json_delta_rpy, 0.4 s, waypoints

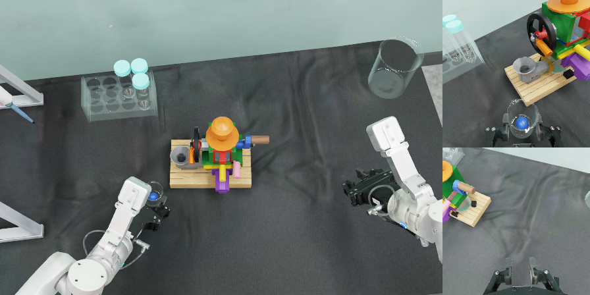R 443 -210 174, 66 26 -71, 37 -93 1, 24. L 486 164 68, 76 -41 -50, -53 -84 -13, 36. Camera 86 69 1083, 44 -5 -90, -11 -99 0

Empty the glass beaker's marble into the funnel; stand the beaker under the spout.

{"right": {"position": {"x": 0.0, "y": 0.2, "z": 0.2}, "grip": 0.35}, "left": {"position": {"x": 45.4, "y": 1.1, "z": 8.4}, "rotation": {"roll": 15.0, "pitch": -7.0, "yaw": -7.4}, "grip": 0.00}}
